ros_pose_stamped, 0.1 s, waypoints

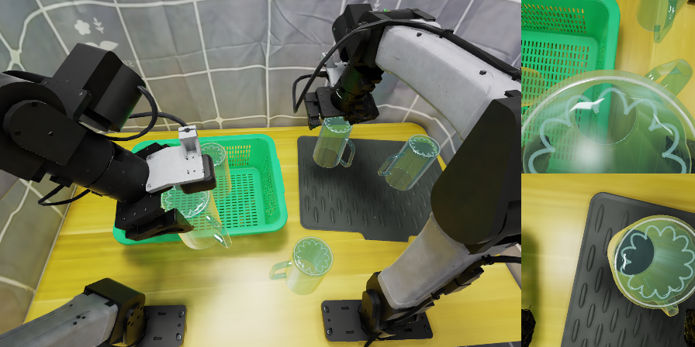R 371 -176 178, 31 3 -95, 13 -99 1, 93. L 133 106 234, 12 -45 -89, -98 -17 -4, 71. Camera -67 3 592, 59 -3 -81, -3 -100 2
right_pose: {position: {x: 0.3714, y: -0.1759, z: 0.1779}, orientation: {x: -0.985, y: -0.064, z: -0.157, w: 0.005}}
right_gripper: {position: 0.0927}
left_pose: {position: {x: 0.1332, y: 0.1062, z: 0.2335}, orientation: {x: 0.740, y: -0.629, z: 0.196, w: 0.138}}
left_gripper: {position: 0.0711}

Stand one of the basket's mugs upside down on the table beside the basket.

right_pose: {position: {x: 0.3980, y: -0.1995, z: 0.1749}, orientation: {x: -0.985, y: -0.055, z: -0.166, w: 0.008}}
right_gripper: {position: 0.0940}
left_pose: {position: {x: 0.1037, y: 0.0863, z: 0.2310}, orientation: {x: 0.727, y: -0.643, z: 0.178, w: 0.163}}
left_gripper: {position: 0.0644}
